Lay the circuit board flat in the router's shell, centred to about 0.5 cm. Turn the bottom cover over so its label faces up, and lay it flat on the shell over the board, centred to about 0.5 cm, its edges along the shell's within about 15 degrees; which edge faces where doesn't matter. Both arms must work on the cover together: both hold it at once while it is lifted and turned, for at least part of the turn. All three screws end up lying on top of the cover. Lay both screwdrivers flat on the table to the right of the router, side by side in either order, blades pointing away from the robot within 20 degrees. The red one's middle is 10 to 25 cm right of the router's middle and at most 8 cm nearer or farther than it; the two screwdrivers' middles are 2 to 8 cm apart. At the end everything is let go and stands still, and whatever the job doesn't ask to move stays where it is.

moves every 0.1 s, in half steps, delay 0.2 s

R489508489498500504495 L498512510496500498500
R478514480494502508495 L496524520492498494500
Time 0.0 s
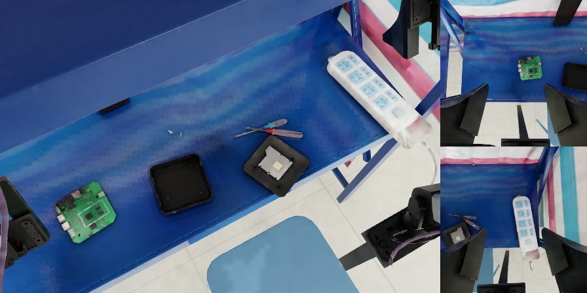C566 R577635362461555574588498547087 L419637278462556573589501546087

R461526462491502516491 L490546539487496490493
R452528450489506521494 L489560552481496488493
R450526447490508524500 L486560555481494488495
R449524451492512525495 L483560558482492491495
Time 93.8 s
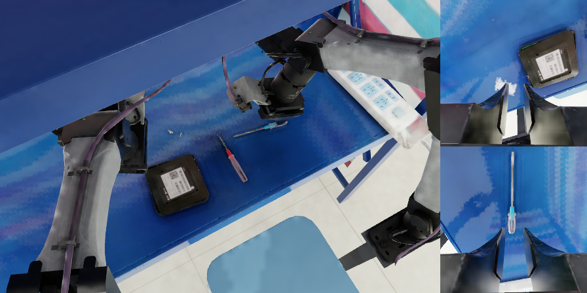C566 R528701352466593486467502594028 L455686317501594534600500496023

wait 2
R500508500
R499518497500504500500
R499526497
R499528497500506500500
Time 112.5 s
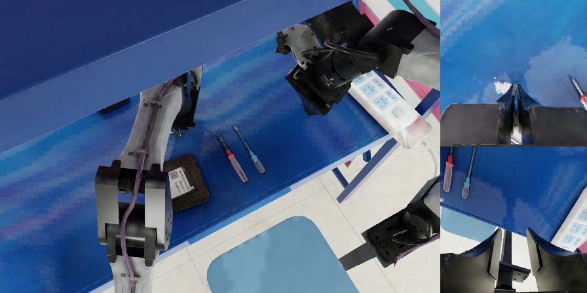C566 R543675347467591523560501580039 L476704348506596529598501480002

L495422438501484498499
L493446422492480499499
L493446417489474500499
L493442413489472500499
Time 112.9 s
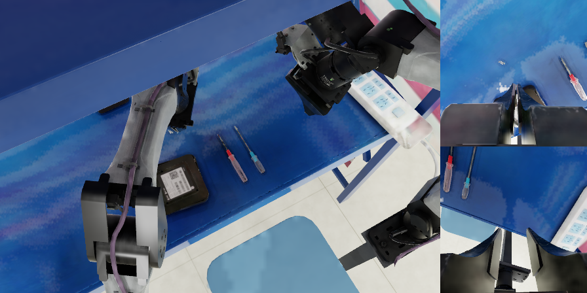C566 R543675347467591523560501580039 L475696342505596529598500482002

L493444402487470499499
L497444423491476501499
L497448423489474500499
L496454416487472501499
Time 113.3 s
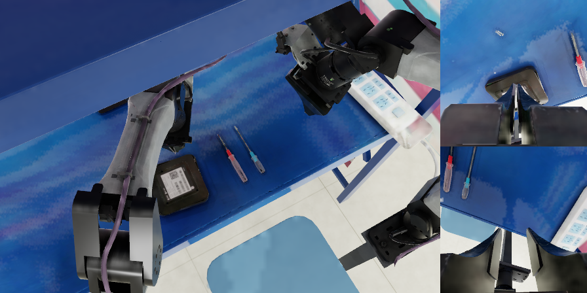C566 R543675347467591523560501580039 L474696330502598521600499493002

L494458398480472501499
L496468414482472501499
L497480438484472502499
L499494465488476502499
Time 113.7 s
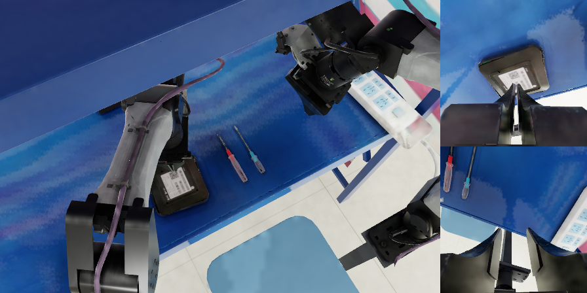C566 R543675347467591523560501580039 L473697320501599512600499503002

L499502482491482501499
L499506487493486501499
L499514487493490501499
L501510487495492502499
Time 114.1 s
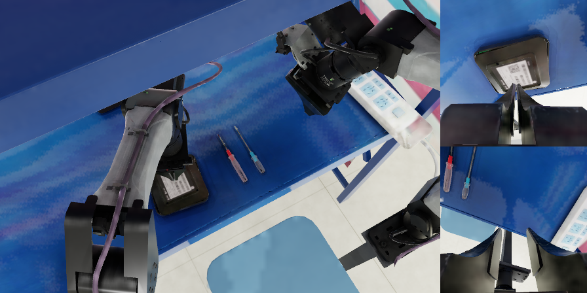C566 R543675347467591523560501580039 L474699318500600509600499510002

L499504491497492501499
L499496493499492502499
L499492493499494502499
L499490493499494502514
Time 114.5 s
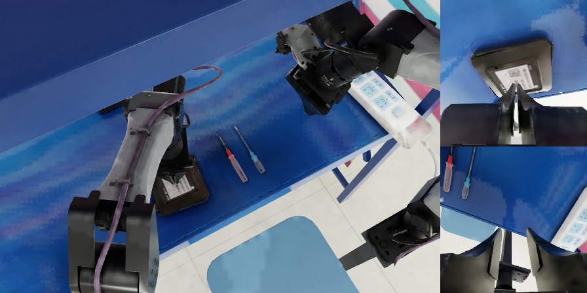C566 R543675347467591523560501580039 L474702317500600507599499511002

L497488492499494502511
L498488490497494501508
L498488490497494501500
L499490491
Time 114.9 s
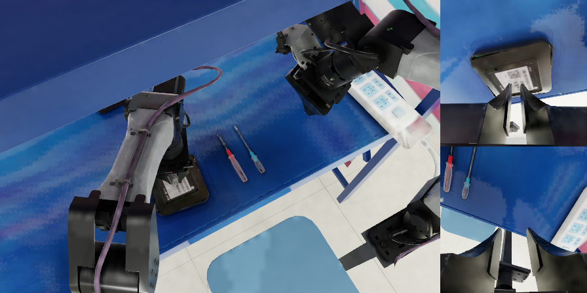C566 R543675347467591523560501580039 L474702317500600508599499512013

L499490491
L499484493
L499480493
L499452497
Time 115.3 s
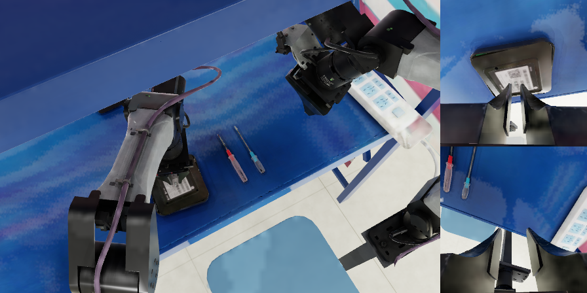C566 R543675347467591523560501580039 L474702316499600506599500514013

L500424504
L497412527510492502500
L494414541516484502500
L488442556519472506500
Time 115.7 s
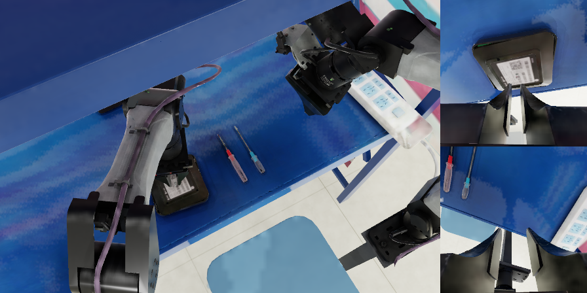C566 R543675347467591523560501580039 L473696317499600506599500515013

L485468567523464507500
L482486581524456510500
L478504590524452510500
L476510600528450510500
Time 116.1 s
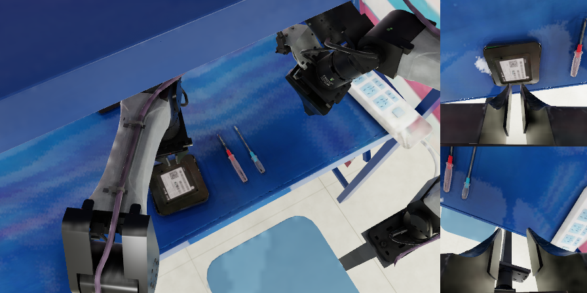C566 R543675347467591523560501580039 L473688325494599516596501529013

L472506605530450510500
L472506610533450509507
L473508612533452509507
L477510581525466508505
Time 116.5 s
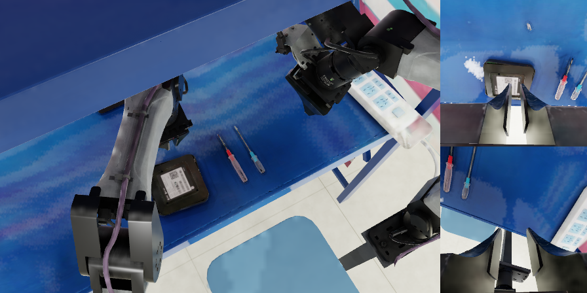C566 R543675347467591523560501580039 L471689336485596522587503550015

L481524566517474507505
L484530554511480505505
L488534556511484505500
L489528543507488503500
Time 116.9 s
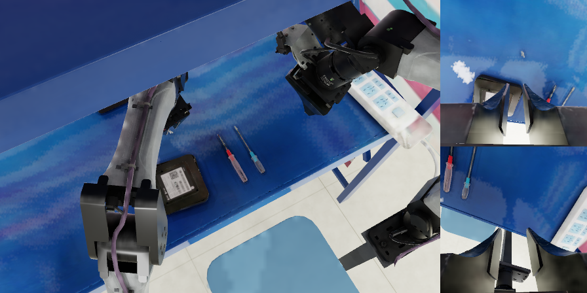C566 R543675347467591523560501580039 L469693344478594525579502562023

L490524535507492503500
L491518531510494502500
L492518529510496502500
L493524527508498501500
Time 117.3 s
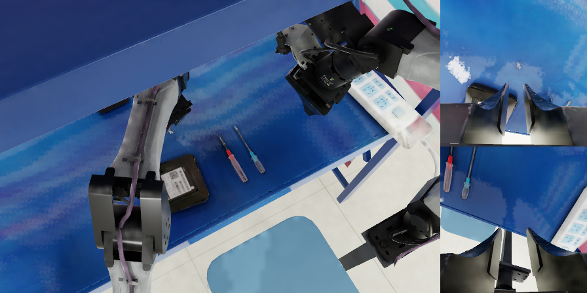C566 R543675347467591523560501580039 L469697346476594524576503565023

L492530525506498502500
L492530520
L492534520
L492536518
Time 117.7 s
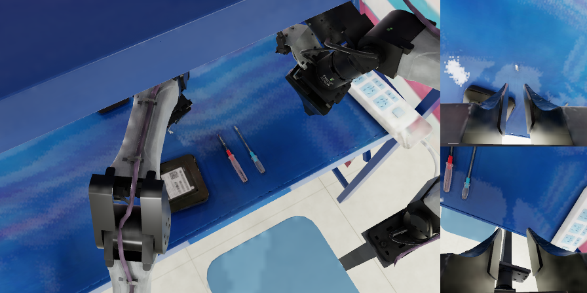C566 R543675347467591523560501580039 L469698348476594525575502566023

L492532518
L492528518
L494522519
L492522518
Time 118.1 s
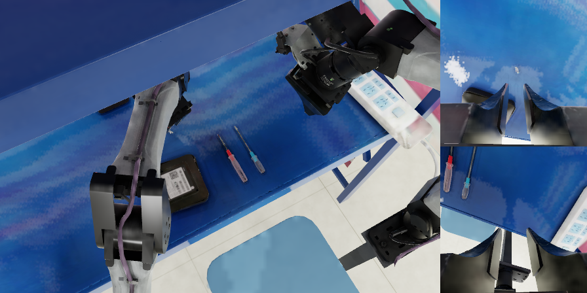C566 R543675347467591523560501580039 L469699348476594525575502566023

L492522518
L492522518
L492518514
L494510510
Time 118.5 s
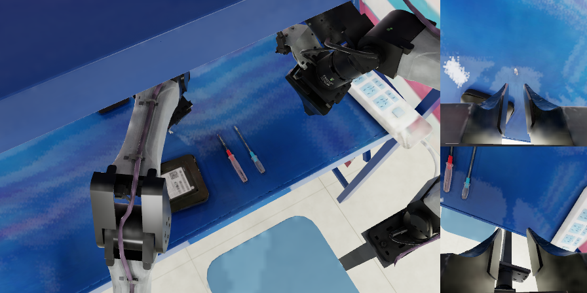C566 R543675347467591523560501580039 L469701349475593526575502566023

L495500507
L495498502
L497498501
hold
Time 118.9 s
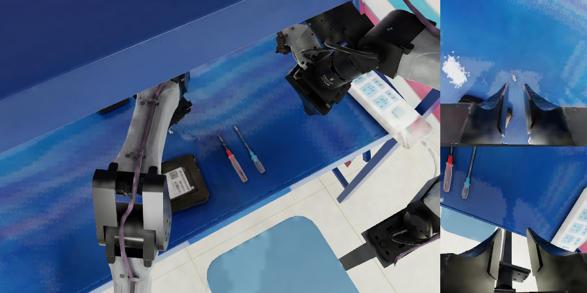C566 R543675347467591523560501580039 L468702350475593527575501566023

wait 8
L500506500
L500514500
L498522499
L498530499
L497526501
L498522504
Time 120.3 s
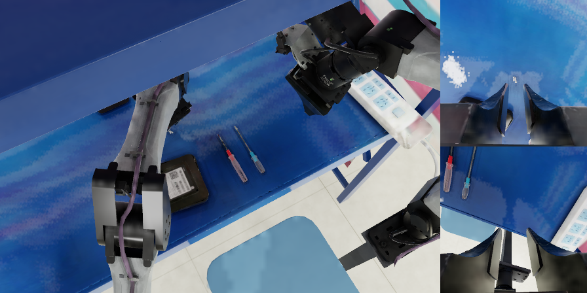C566 R543675347467591523560501580039 L468704349474593526575502567023

L498522504
L499522502
L498522504
L499520502
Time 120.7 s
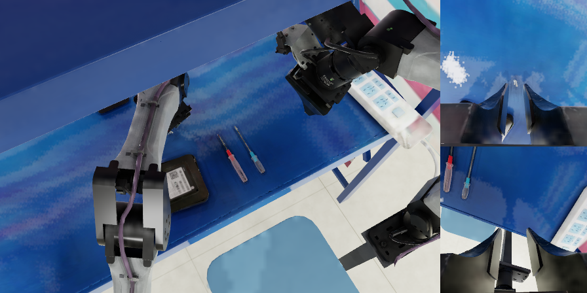C566 R543675347467591523560501580039 L468707350474593526575502567023

L499518502
L499516502
L497512501
L497512501
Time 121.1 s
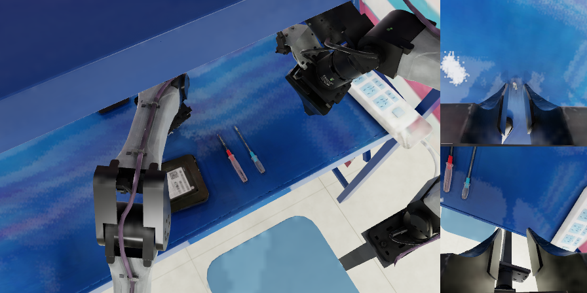C566 R543675347467591523560501580039 L468708350474593526575502567023

L498512499
L498512499
L499510497
L501510498
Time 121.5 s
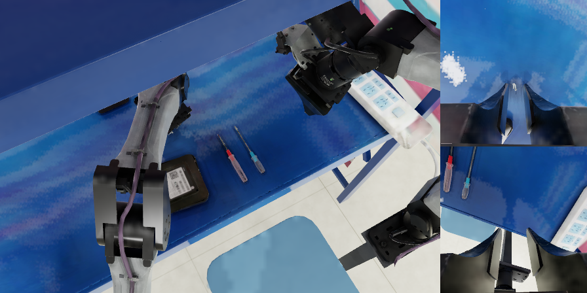C566 R543675347467591523560501580039 L468708350474593527575501567023

L499510497
L502510496500500500489
L502510496500500500489
L500510494498500499488
L501510487496500500495
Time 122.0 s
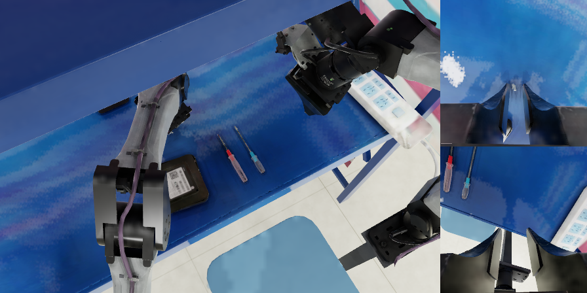C566 R543675347467591523560501580039 L468708351475593528575500567014

L500510485
L500510485493500501500
L500510485493500501500
L500510485493500501500
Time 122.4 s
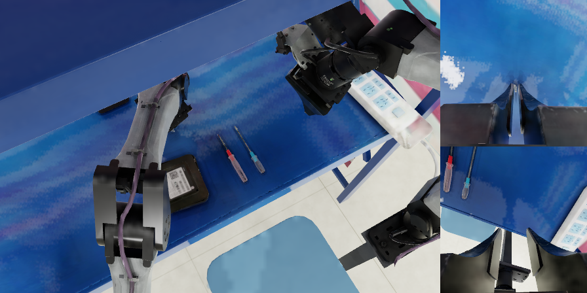C566 R543675347467591523560501580039 L468708352475592529575499567008

L499510487495500502493
L499510487496500500493
L499510487
L498510484493500501500
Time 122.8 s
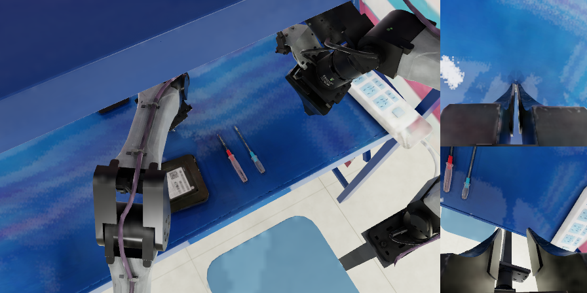C566 R543675347467591523560501580039 L468708352475592530575498567003

L499510482493500501500
L499510482493500501498
L500510485493500501498
L500510485493500501498
L498510484493500501498
L500510485493500501498
L500510485493500501498
L500510485493500501498
L500510485493500501498
L499502487493500501498
L500494489493500501498
L500482494493500501498
L501468498493500501498
L501464503
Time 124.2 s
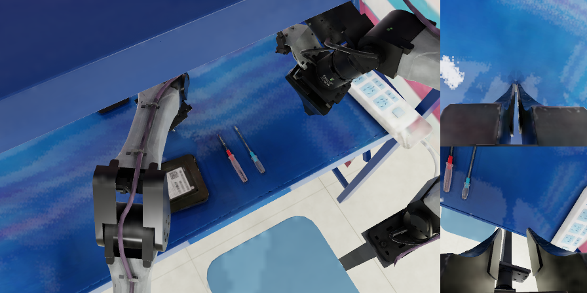C566 R543675347467591523560501580039 L468708351475592529575499567003

L502466501
L502476496
L502484494
L503486499
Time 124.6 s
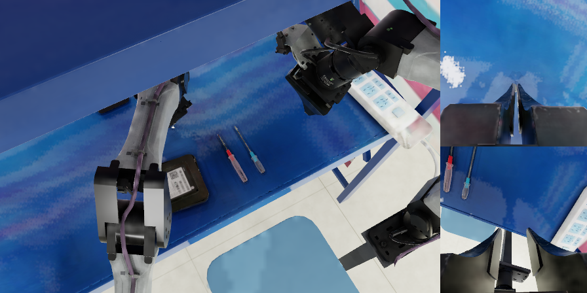C566 R543675347467591523560501580039 L468705352475593528575500567003

L502486501
L503486503
L503488503
L502492501
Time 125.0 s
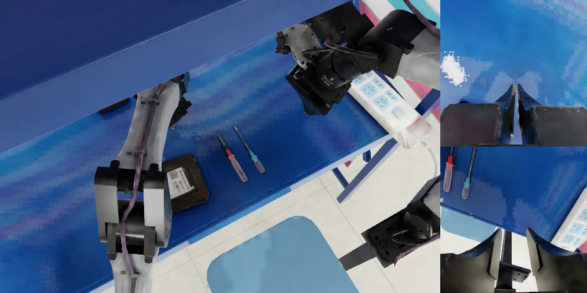C566 R543675347467591523560501580039 L468705352475593527575501567003

L503498499
hold
hold
hold
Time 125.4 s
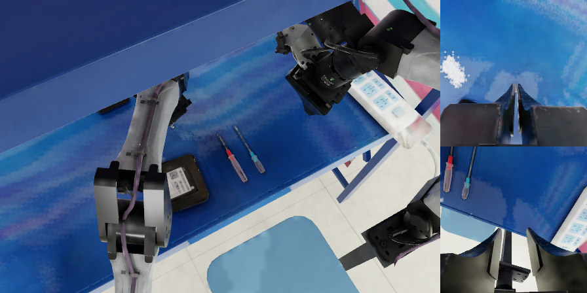C566 R543675347467591523560501580039 L468704352474593527575501567003

hold
L501482503507500499498
L501464503512500498498
L502430501518500499498
L503390499524502499498
L506374481525506497498
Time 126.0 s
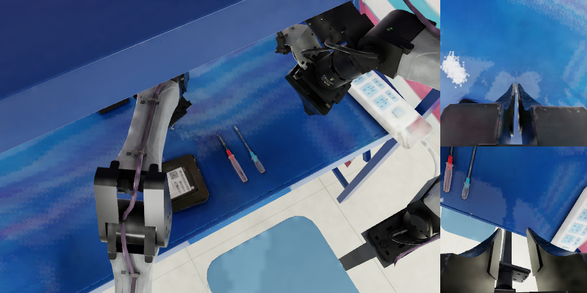C566 R543675347467591523560501580039 L468705350474594524575503567003

L508380456522510498498
L508414456516510498498
L512448449510512498498
L518472445508516497498
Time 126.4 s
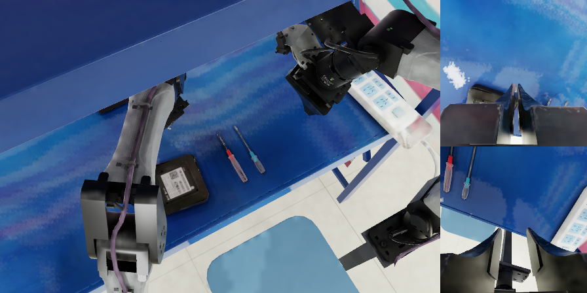C566 R543675347467591523560501580039 L467692343475592529575500566003

L523480423503520497498
L523468449509518495498
L527458455513518495498
L527464451514520493498
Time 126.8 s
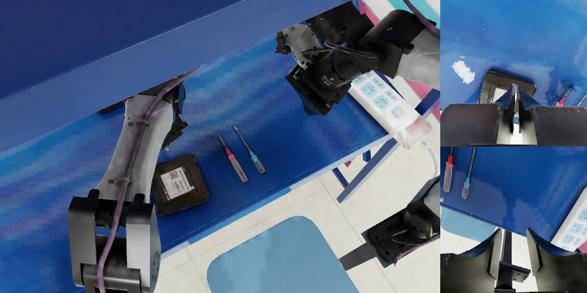C566 R543675347467591523560501580039 L467694331475594525578505562003

L529474425508522492498
L528474447508518492498
L530478449508520490498
L530486448508520490498
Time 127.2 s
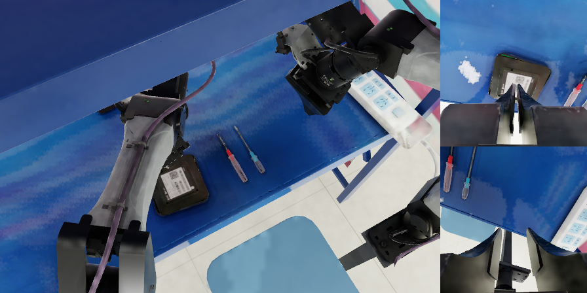C566 R543675347467591523560501580039 L468692320475594525582506557003

L530492439505520489498
L530500469506518490498
L529506499509516489498
L526516511509514489498
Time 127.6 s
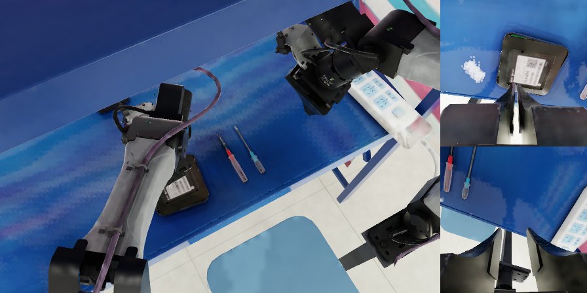C566 R543675347467591523560501580039 L470693312477594524585507552003

L523512507508512490498
L522516505506510492498
L520520504504508491498
L521524502504508491498
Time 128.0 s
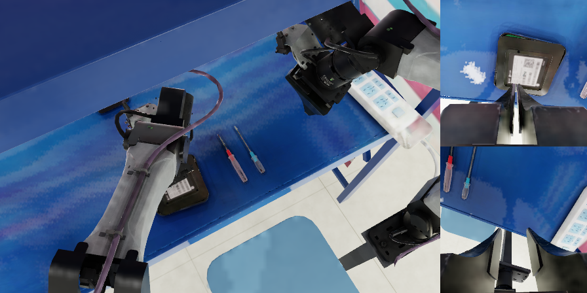C566 R543675347467591523560501580039 L470695313478594527586505550003

L520528499501508492498
L519530497501508492498
L520530499501508492498
L519526497501508492498
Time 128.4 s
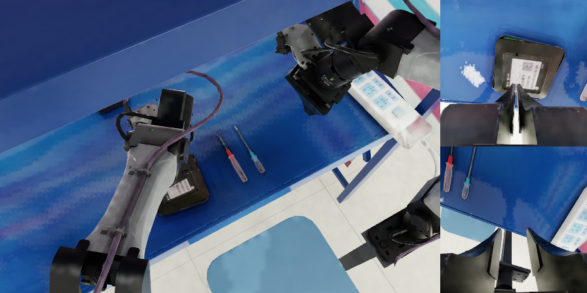C566 R543675347467591523560501580039 L470697314478594528586505550003

L520520499501508492498
L519516497501508492498
L519512497501508492498
L519512495501508492498
